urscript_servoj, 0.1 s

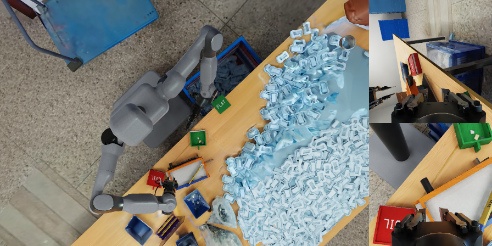R joints -110 -47 70 101 40 6 -68, 402 -168 147, -16 19 -97, 77 64 0, 25. L joints 6 8 76 -128 62 -17 -28, 250 114 81, 31 -88 -36, 3 39 -92, 25. Camera 153 167 2011, 3 -2 -100, 69 72 1
servoj([-1.9130, -0.8232, 1.2269, 1.7635, 0.6929, 0.1035, -1.1913]) # right
rq_move(181) # right
servoj([0.0964, 0.1318, 1.3282, -2.2350, 1.0819, -0.3002, -0.4830]) # left
rq_move(181) # left

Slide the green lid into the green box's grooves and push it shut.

servoj([-1.9612, -0.9846, 1.2939, 1.7368, 0.7717, 0.0474, -1.1410]) # right
rq_move(178) # right
servoj([0.1937, 0.2663, 1.4885, -2.2188, 1.0319, -0.1141, -0.6744]) # left
rq_move(178) # left
